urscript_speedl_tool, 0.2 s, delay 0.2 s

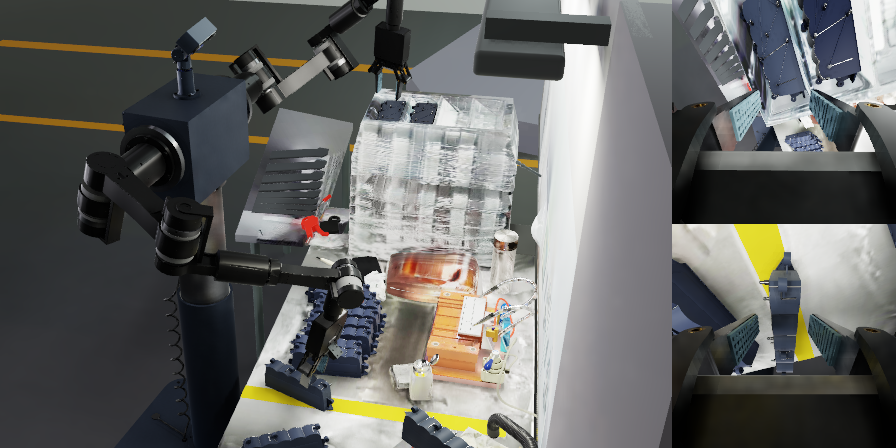R -57 1340 1620, -22 97 14, -55 0 -83, 58. L 154 882 2351, -3 98 19, 85 12 -51, 57. Base. Head 8 45. Camera 1425, 0 49 87, 100 0 0

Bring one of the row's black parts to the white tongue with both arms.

speedl(in_tool([-0.001, 0.001, 0.051, 0.00, 0.00, 0.00]), a=5) # right
rq_move(79) # right
speedl(in_tool([0.000, 0.000, 0.000, 0.00, 0.00, 0.00]), a=5) # left
rq_move(85) # left
set_base([0.000, 0.000, 0.00])
set_head([0.00, 0.00])
